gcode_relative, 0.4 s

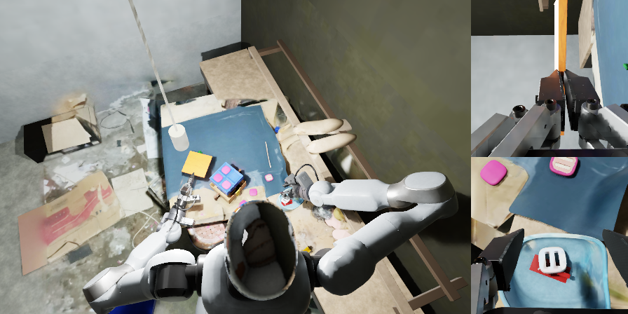R 421 -200 128, 44 28 -85, 59 -80 4, 70. L 498 251 158, 95 -32 5, 4 -2 -100, 6. Camera -86 40 1342, 50 0 -87, -3 -100 -2

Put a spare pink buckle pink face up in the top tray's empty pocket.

T1 G91 G1 X37.8 Y27.2 Z-9.2 A3.6 B-6.3 C-10.0 S69.6
T2 G91 G1 X0.0 Y0.0 Z0.0 A0.0 B0.0 C0.0 S0.0
